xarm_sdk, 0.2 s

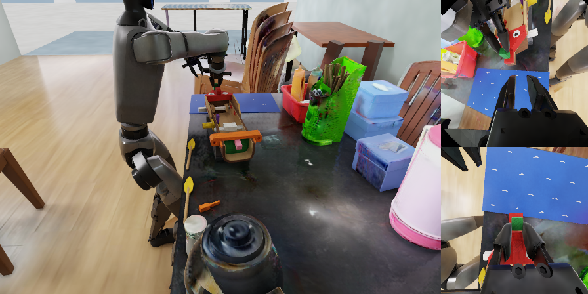R 277 105 133, 10 42 -90, 97 -23 0, 17. L 240 197 155, 13 -74 -66, -91 18 -38, 18. Camera -124 -886 519, 33 78 -54, 92 -39 0
right.set_servo_cartesian([277.2, 105.3, 133.5, -180.0, -25.3, 76.9])
right.set_gripper_position(173)
left.set_servo_cartesian([240.3, 197.1, 154.7, -149.9, -40.5, -121.9])
left.set_gripper_position(189)

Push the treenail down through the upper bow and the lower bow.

right.set_servo_cartesian([277.7, 104.0, 124.5, -180.3, -24.9, 76.9])
right.set_gripper_position(0)
left.set_servo_cartesian([240.4, 197.1, 154.8, -149.9, -40.5, -121.9])
left.set_gripper_position(181)
